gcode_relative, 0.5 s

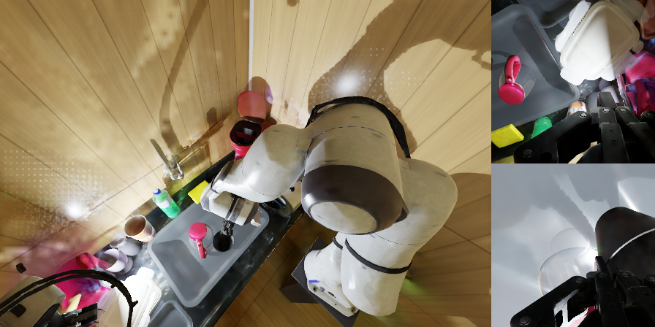R 391 -105 104, 8 44 -89, -76 61 23, 4. L 382 263 405, 19 -9 -98, 43 90 0, 0. Camera 150 0 921, 43 -43 -79, -71 -70 0

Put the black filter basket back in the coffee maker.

T1 G91 G1 X0.6 Y-0.1 Z56.9 A0.0 B0.0 C0.0 S0.5
T2 G91 G1 X0.0 Y0.0 Z0.0 A0.0 B0.0 C0.0 S0.4
